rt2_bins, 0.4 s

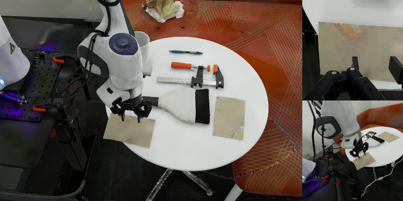R 429 -97 62, 0 -1 -100, 100 -2 0, 49. Camera 557 -610 931, -7 56 -82, 99 12 0

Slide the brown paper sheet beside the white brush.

0 128 127 129 129 129 127 115
